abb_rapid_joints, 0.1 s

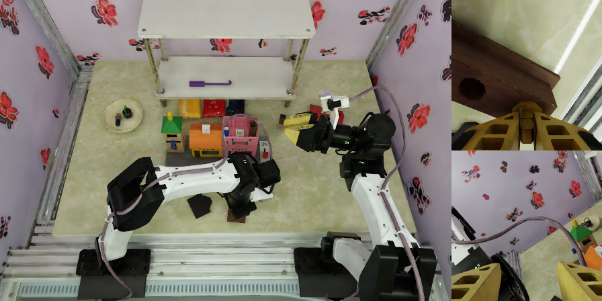R joints -4 59 37 38 -83 46, 238 -157 342, 20 98 3, 85 -16 -50, 42. L joints -69 115 87 -61 0 1, 142 -46 63, 0 0 -100, -93 -37 0, 9. Camera -166 -4 952, 49 -1 -87, -1 -100 0
T_ROB_R: MoveAbsJ [-4.3,59.3,37.3,37.9,-82.6,46.1], vmax, fine, tool0;
T_ROB_R: g_MoveTo 41.6;
T_ROB_L: MoveAbsJ [-69.1,114.7,86.9,-61.3,0.4,0.8], vmax, fine, tool0;
T_ROB_L: g_MoveTo 9.5;

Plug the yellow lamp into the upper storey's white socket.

T_ROB_L: MoveAbsJ [-69.3,114.6,87.5,-62.1,0.0,0.6], vmax, fine, tool0;
T_ROB_L: g_MoveTo 0.0;
